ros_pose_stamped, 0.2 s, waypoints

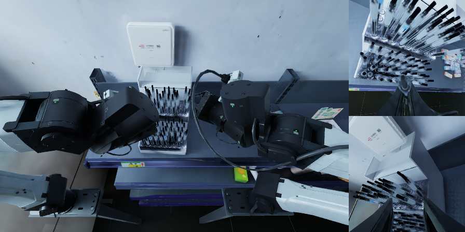R 228 -116 256, 85 38 -37, 11 -80 -59, 39. L 170 31 222, 64 -30 -70, 11 -87 47, 8. Camera -78 -39 576, 61 0 -79, -1 -100 0
right_pose: {position: {x: 0.2282, y: -0.1156, z: 0.2564}, orientation: {x: -0.821, y: 0.106, z: -0.478, w: 0.295}}
right_gripper: {position: 0.0394}
left_pose: {position: {x: 0.1702, y: 0.0305, z: 0.2217}, orientation: {x: 0.913, y: 0.133, z: 0.322, w: 0.213}}
left_gripper: {position: 0.0077}

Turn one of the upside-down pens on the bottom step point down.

right_pose: {position: {x: 0.2262, y: -0.1107, z: 0.2558}, orientation: {x: -0.817, y: 0.108, z: -0.481, w: 0.300}}
right_gripper: {position: 0.0403}
left_pose: {position: {x: 0.1735, y: 0.0473, z: 0.2261}, orientation: {x: 0.907, y: 0.230, z: 0.146, w: 0.322}}
left_gripper: {position: 0.0040}
